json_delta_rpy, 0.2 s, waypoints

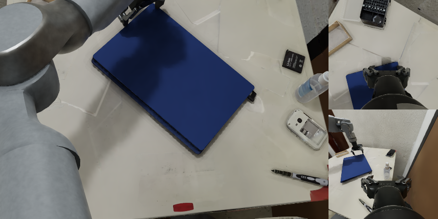R 301 -329 158, 78 25 -58, 29 -96 -2, 102. L 614 94 10, 9 3 -100, 52 -85 2, 95. Camera 99 195 858, 30 -16 -94, -7 -99 15

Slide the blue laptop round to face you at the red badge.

{"left": {"position": {"x": -12.5, "y": 11.2, "z": -6.0}, "rotation": {"roll": 0.4, "pitch": 0.5, "yaw": 1.6}, "grip": 0.91}}
